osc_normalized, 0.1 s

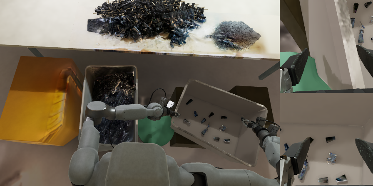R 368 -711 -151, 60 -2 -80, -23 -96 -15, 71. L 408 -245 -236, 15 -56 -81, -45 -77 45, 71. Camera 61 -3 1087, 35 2 -94, 6 -100 0

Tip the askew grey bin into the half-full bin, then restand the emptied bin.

[0.000, 0.000, 0.000, 0.000, 0.000, 0.000, -0.40, 0.000, 0.052, 0.000, 0.023, -0.005, 0.022, -0.40]
